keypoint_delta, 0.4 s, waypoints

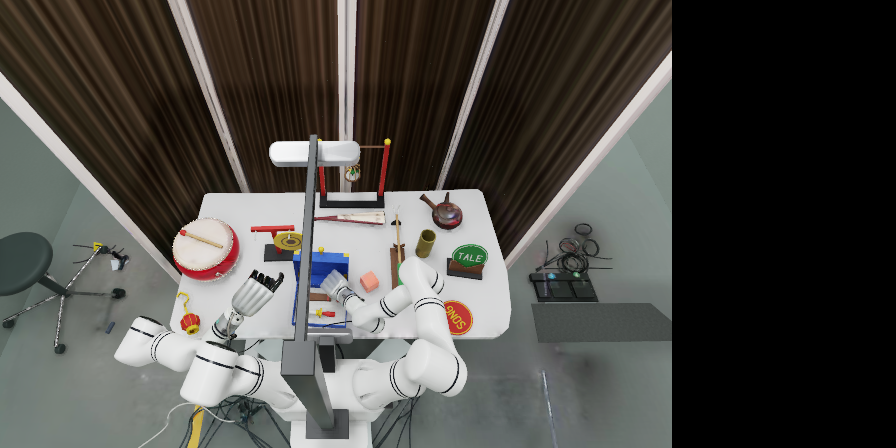R -18 1295 501, 4 99 -14, -66 13 74, 40, tips -11 92 122, -27 125 147, -23 74 84, -38 78 71, -54 82 61. L -190 1007 448, 50 42 76, 60 -80 5, 38, tips -5 91 122, 11 122 149, 15 79 82, 32 81 74, 49 84 68. Camera 1309, -2 85 53, 100 2 0

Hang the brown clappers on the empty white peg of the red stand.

R499501501497500504503499497t500500500i500500500 L500500500497504500503496500t500500500i500500500
